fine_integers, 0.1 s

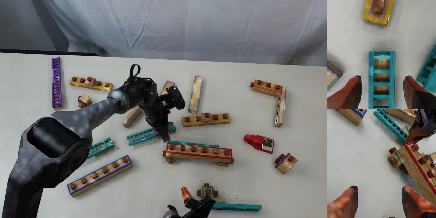R 159 -40 89, 79 31 -53, 59 -57 56, 44. L 402 10 44, 10 -24 -97, -92 -39 0, 45. Camera -7 -9 758, 55 3 -83, 5 -100 0
15879,-3984,8948,22242,13508,14281,4440,40192,992,4351,24865,-16389,3258,4484

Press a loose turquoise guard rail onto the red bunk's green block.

15878,-3985,8948,22243,13495,14283,4587,40403,714,3535,24897,-16296,3332,4564
